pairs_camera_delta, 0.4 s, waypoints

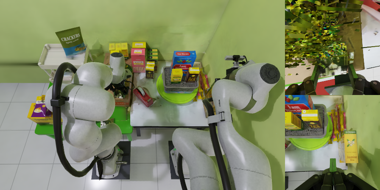R 418 -68 869, 1 0 100, 100 -1 -1, 0. L -164 1 1167, -6 66 75, 96 26 -15, 65. Camera 1143, -1 -47 -88

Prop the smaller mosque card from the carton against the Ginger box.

R: position x=+0 y=+0 z=+0 rotation rx=+0.0 ry=+0.0 rz=+0.1 | L: position x=+0 y=+3 z=+6 rotation rx=-0.3 ry=+1.0 rz=-0.3 grip=-7
